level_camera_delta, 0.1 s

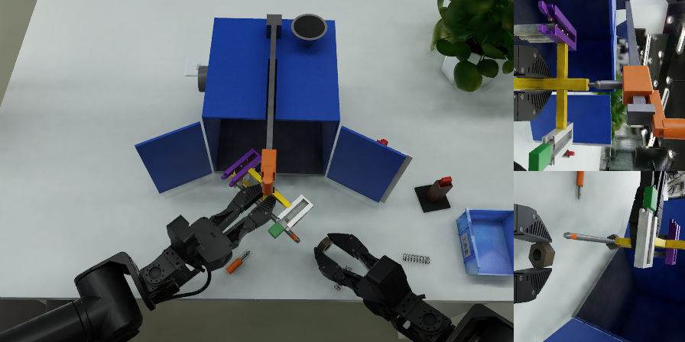R 126 815 254, -54 52 66, 72 -11 68, 33. L 10 734 333, 72 7 69, 70 1 -72, 14. Camera 871, -1 89 46, 100 1 0

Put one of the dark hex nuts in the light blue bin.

R550470522502500482467 L500500500500500500486
